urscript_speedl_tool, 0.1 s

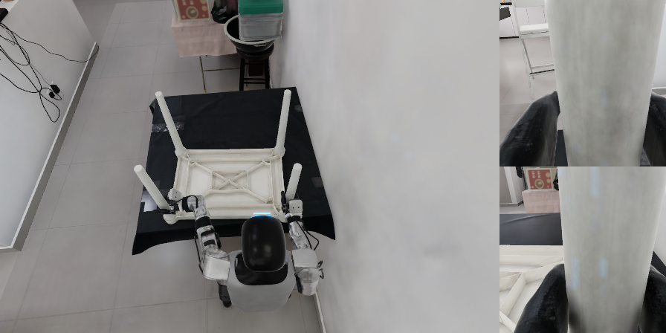R 153 956 489, -9 3 100, 100 -1 9, 36. L -391 999 463, -100 3 -5, -5 2 100, 47. Camera 1159, -1 84 55, 100 1 0

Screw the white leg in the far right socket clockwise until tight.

speedl(in_tool([0.000, 0.000, 0.000, 0.00, 0.00, 0.00]), a=5) # right
rq_move(255) # right
speedl(in_tool([-0.002, -0.001, 0.003, -0.02, 0.00, -0.02]), a=5) # left
rq_move(247) # left
